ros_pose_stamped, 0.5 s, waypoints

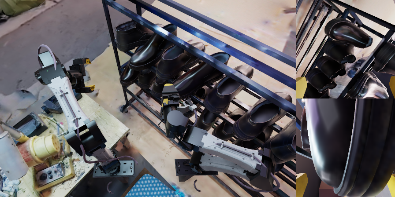R 245 -53 327, 100 5 -2, -2 -2 -100, 94. L 352 293 331, 65 -39 -65, 73 7 68, 94. Camera -159 30 934, 53 0 -85, -2 -100 -1
right_pose: {position: {x: 0.2452, y: -0.0528, z: 0.3270}, orientation: {x: -0.522, y: 0.487, z: -0.487, w: 0.504}}
right_gripper: {position: 0.0940}
left_pose: {position: {x: 0.3516, y: 0.2934, z: 0.3309}, orientation: {x: 0.670, y: 0.614, z: 0.119, w: 0.399}}
left_gripper: {position: 0.0940}

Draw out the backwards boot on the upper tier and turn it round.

right_pose: {position: {x: 0.2577, y: -0.0879, z: 0.3277}, orientation: {x: -0.526, y: 0.479, z: -0.476, w: 0.516}}
right_gripper: {position: 0.0538}
left_pose: {position: {x: 0.3519, y: 0.2935, z: 0.3311}, orientation: {x: 0.670, y: 0.614, z: 0.120, w: 0.400}}
